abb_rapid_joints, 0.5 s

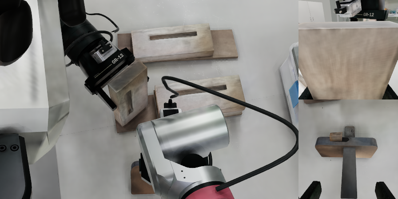R joints -99 -66 93 -133 107 -68 103, 239 -140 159, 1 1 -100, 99 -14 1, 76. L joints 4 48 -42 -112 -1 -25 78, 184 58 134, 53 -84 -12, -84 -54 0, 81. Camera 161 -311 988, 7 37 -93, 98 -19 0
T_ROB_R: MoveAbsJ [-99.0,-65.8,93.5,-132.6,106.6,-68.3,103.1], vmax, fine, tool0;
T_ROB_R: g_MoveTo 75.9;
T_ROB_L: MoveAbsJ [4.0,47.7,-42.1,-111.7,-0.9,-25.3,78.4], vmax, fine, tool0;
T_ROB_L: g_MoveTo 81.1;

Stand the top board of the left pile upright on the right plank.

T_ROB_R: MoveAbsJ [-92.0,-60.8,98.0,-125.4,115.9,-63.5,103.5], vmax, fine, tool0;
T_ROB_R: g_MoveTo 45.9;
T_ROB_L: MoveAbsJ [3.2,46.7,-42.6,-109.6,-1.1,-26.3,78.5], vmax, fine, tool0;
T_ROB_L: g_MoveTo 85.8;
